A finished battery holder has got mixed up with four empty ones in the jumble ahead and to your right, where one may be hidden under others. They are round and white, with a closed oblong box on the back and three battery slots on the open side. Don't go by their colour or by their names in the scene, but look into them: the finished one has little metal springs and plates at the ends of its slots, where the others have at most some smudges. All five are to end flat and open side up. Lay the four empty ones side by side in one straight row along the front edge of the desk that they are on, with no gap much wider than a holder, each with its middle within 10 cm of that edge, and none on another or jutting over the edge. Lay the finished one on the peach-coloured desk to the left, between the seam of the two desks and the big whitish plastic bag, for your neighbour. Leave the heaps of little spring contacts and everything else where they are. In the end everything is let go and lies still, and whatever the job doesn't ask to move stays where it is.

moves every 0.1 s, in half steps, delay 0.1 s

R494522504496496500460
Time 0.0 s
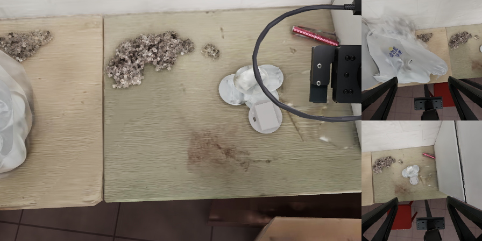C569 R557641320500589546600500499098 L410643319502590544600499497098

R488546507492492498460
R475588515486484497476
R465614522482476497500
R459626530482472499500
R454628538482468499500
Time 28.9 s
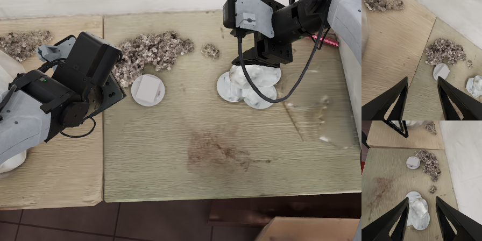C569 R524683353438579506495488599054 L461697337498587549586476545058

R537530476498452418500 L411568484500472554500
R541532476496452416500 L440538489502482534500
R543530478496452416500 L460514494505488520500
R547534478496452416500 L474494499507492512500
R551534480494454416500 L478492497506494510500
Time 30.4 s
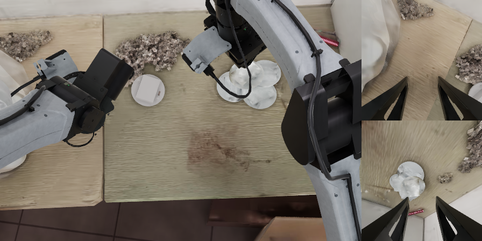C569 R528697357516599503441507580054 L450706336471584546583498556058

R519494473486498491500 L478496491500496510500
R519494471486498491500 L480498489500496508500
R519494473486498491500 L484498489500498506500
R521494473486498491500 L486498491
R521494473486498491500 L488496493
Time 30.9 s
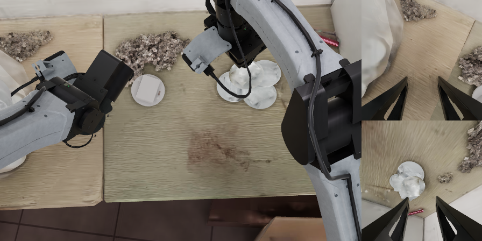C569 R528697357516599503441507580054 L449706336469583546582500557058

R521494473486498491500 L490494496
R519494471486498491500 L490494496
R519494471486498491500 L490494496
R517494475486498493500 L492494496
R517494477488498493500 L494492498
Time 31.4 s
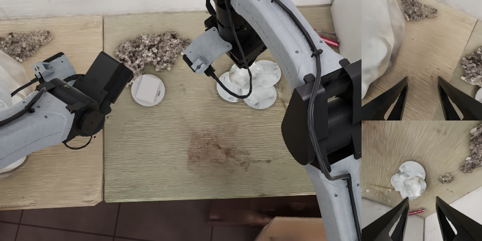C569 R528697357517599503441508580054 L448707335468583546582501557058

R515496477488498493500 L496492498
R515498477488498493500 L498494498
R515498477488498493500 L498494500
R515498477488500493500 L498496500
R515498477488500493500 L498496498
R515498477488500493500 L498494498
R515498477488500493500 L498496498
R515498477488500493500 L498494500
R513498481490500496500 L498494500
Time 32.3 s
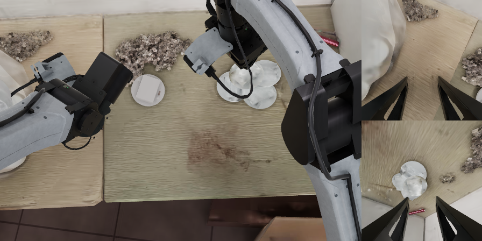C569 R529697356517598501441510580054 L447707335467583546582501557058

R511498486492500496500 L498494500
R506500490 L498494500
R506500494 L498494500
R504500496 L500496500
R504502496
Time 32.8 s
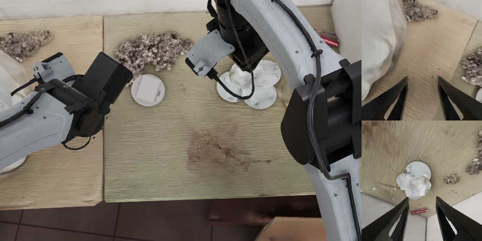C569 R530696354519598498441513580054 L447706335467583546582501557058

R504502496
R504502496
R504502496
R504502496
R504502496
R504502496
R504502496
R504502496
R510516494
R518532493500498498500
R522540495
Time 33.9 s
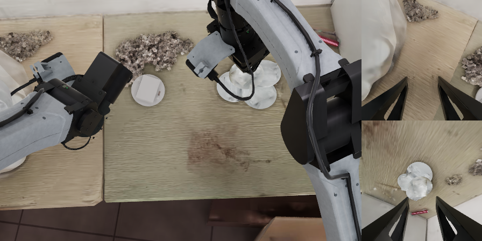C569 R531699353521598495441516579054 L447706335467583546582501557058

R518522511512498501500
R507498524520498505500
R503502520516498505500
R503508516512498505500
R503510512510498504500
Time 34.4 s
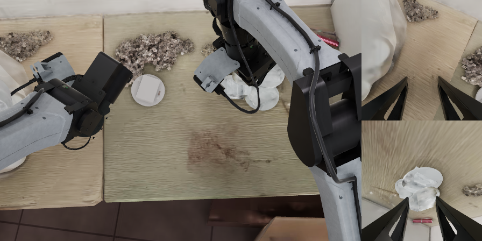C569 R534707351523597495441519578054 L447706335467583546582501557058

R503504512510500504500
R499496516512500505500
R499488516510500504469
R499486512508500504469
R499490512508500504474
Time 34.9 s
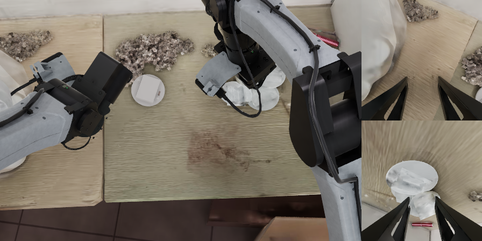C569 R535710351523597495440518578050 L447706335467583546582501557058

R498490510508500504474
R498490508508500504474
R498470506506500504490
R496452506
R490452506506500504490
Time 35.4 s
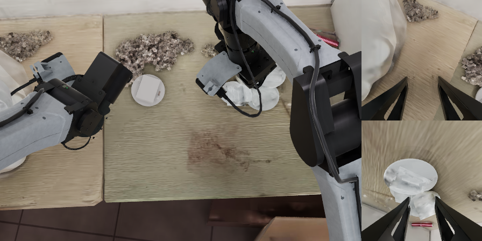C569 R535710352523597496440518578050 L447706335467583546582501557057

R484454507506500506490
R486466503504500506490
R488474501
R492480502
R492482500
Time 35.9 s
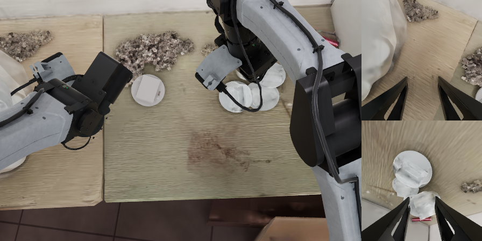C569 R535706353523597497440516578050 L447706335467583546582501557057

R490484502
R490484502
R490484502
R490484502
R490482502
R492484502
R492484502
R490484504504502504490
R490484502
R490484502
R492484504
R492484504
R492484504
R490484504504500504490
R490484504
R490486504
R490484504504502504490
R492484504504502504490
R492484504504502504490
R492486502
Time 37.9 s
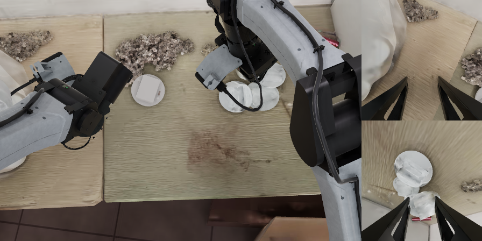C569 R535705353523597497440517578050 L447706335467583546582501557057

R490486502
R490470500503504512490 L516478497500504494500
R490452496503510518490 L532454493501508486500
R480436489506522542490 L578436500502520462534
R475420487511534565490 L618428505503532438534
R467414486516542581490 L644436508499542424518
R454416496520546591490 L660444509498550416500
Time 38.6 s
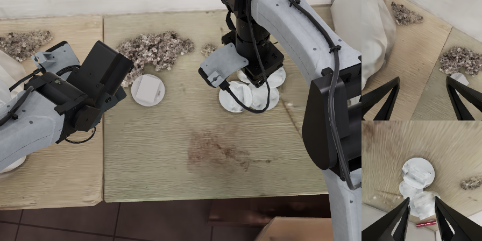C569 R535702349507599492447510584050 L457696336485585551585485551090

R442430503522546595490 L670446512500554412500
R436440507520546597490 L676438514502554408500
R433438511520546599490 L671428516506556406500
R433426517524546599490 L667422518510556404500
R435416521527546601490 L643436518510554402500
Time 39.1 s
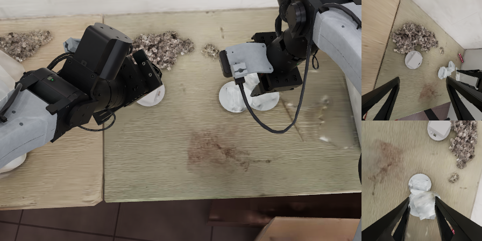C569 R532696343459591502478488597050 L484688338540579546577444529090

R437408523529546601490 L623452516508554402500
R441402525530544599490 L600468506508556402500
R445398530530542597490 L586476496508558404500
R451392532532538592490 L574470491512556406500
R457388532532534586490 L565456489516554407500
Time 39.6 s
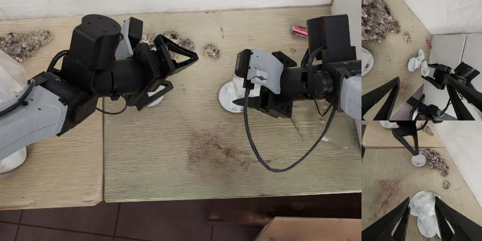C569 R526694339426562525520484597050 L503686343584544532542410515090

R465382532534532580490 L547448482520548421500
R467378529537530576490 L531446477521542435500
R469376521537530576490 L515446475520532455500
R471376513539530576490 L505452476519522469500
R476386509535528570490 L499458482517516481500
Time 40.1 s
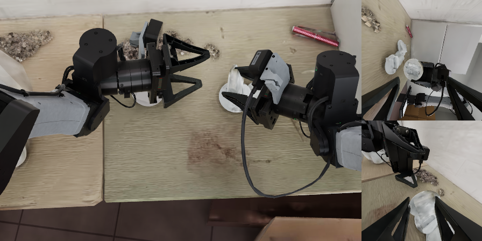C569 R522689340418530548548493587050 L512684344598509517508401510090

R482398507531528563490 L497472486515512487500
R490400508532520549490 L497486486510512492500
R498400510532512535490 L497492488510510494500
R502408508531506523490 L496494490510510494500
R500428502525504515490 L494494490510508494500
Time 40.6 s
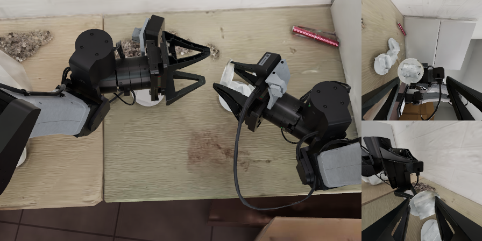C569 R519683341420508559560502580050 L512680343599504515503400507091

R500442498522502511490 L496494490510508494500
R500448498522502509490 L496496490510508494500
R498450496520500509490 L494498490508508496500
R498452496520500509490 L494498490508508496500
R498454494520500509490 L494500490508508496500
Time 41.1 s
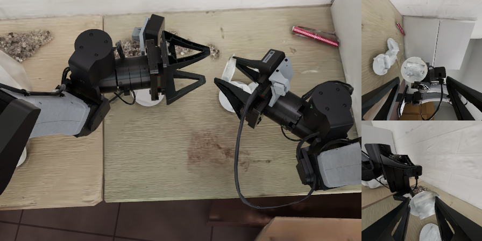C569 R520681342421505561561502579050 L512680343599503515502400506091

R498454496520500507490 L496500490508508496500
R498456494518500507490 L494498490508508496500
R498458494518498507490 L494498490508508496500
R498458494518498507490 L494498490508508496500
R496458494518498507490 L496498490508508496500
R496458494518498507490 L496498490508508496500
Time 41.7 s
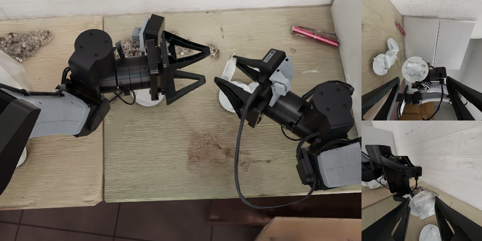C569 R520680342421504561561501579050 L512680343599503514502400506091

R496458494518498507490 L496500492508508496500
R498458494518498507490 L496502492506508496500
R496458494518498507490 L496502494506506498500
R496458494518498507490 L496504494506506498500
R496458494518498507490 L496504494506506498500
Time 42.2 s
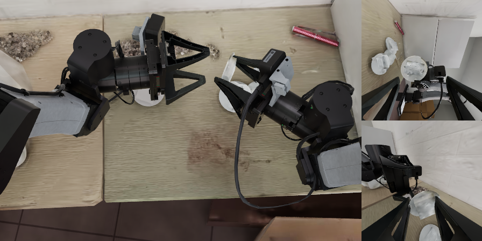C569 R520680342421504561561501579050 L512679342599502513502400505091

R498458494518498507490 L496504494506506498500
R498458494518498507490 L496504494506504498500
R498460494516500507490 L496504494506504498500
R498462494516500507490 L496504496506504498500
R498464494516500505490 L496504496506504498500
R496464494516498505490 L496504494506504498500
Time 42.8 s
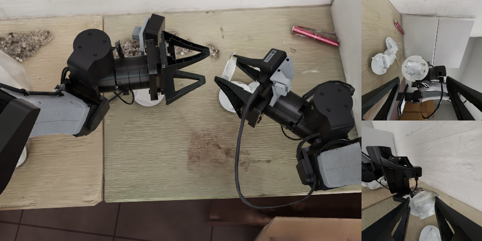C569 R520679342421503561561501579050 L512679342599502513502400505091

R498464496514498505490 L496504496506504498500
R498464494514498505490 L496504496506504498500
R498464496514498505490 L496504496506504498500
R496464496514500505490 L496504496506504498500
R496464496514500505490 L496504494506504498500
R498464496514500505490 L498504494506504498500
R498464496514498505490 L498504494
R498464496514498505490 L498504496
